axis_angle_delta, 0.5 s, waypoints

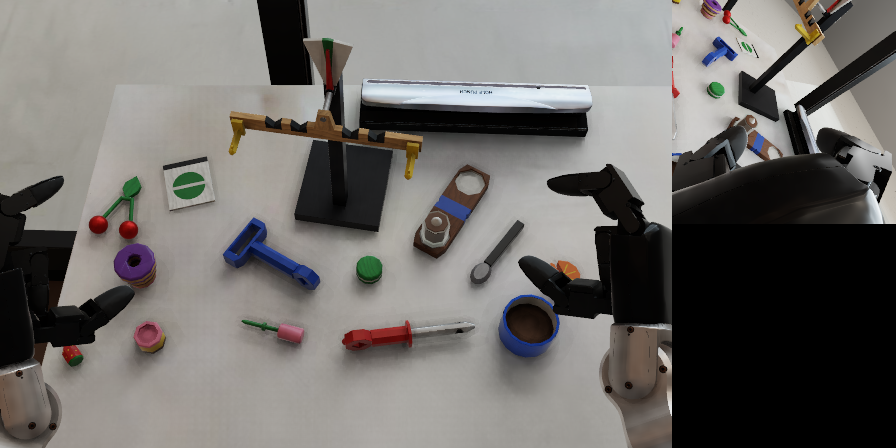R 325 -189 129, 62 74 -27, 65 -28 71, 60, tips -16 42 127, -18 112 125, -48 37 56. L 314 197 145, 58 -81 -4, 57 37 73, 96, tips 34 31 120, 33 143 126, 51 43 48. Camera -3 -26 708, 50 2 -87, -2 -100 -4

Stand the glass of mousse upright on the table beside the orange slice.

right position: 4.1 4.2 -3.4; rotation: -0.37 0.85 0.37 35.6; gripper: 3.7; thumb: 0.2 1.1 -0.1; index: 0.2 -0.9 -0.1
